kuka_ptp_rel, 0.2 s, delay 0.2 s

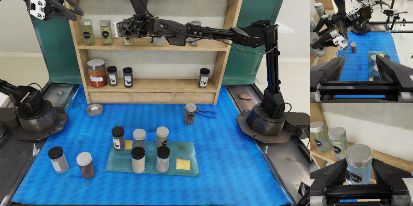R joints 3 23 -28 -72 66 77, 156 101 384, 85 46 -25, 48 -88 1, 41. L joints 1 -55 22 -2 53 1, -2 227 464, -1 -94 -35, -100 1 1, 53. Camera -621 5 603, 81 -1 -59, 0 -100 2

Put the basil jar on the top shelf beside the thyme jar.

R: PTP_REL {A1 -2.08, A2 3.60, A3 -5.86, A4 0.99, A5 0.14, A6 -2.48}
R: GRIP(30.2)
L: GRIP(54.1)
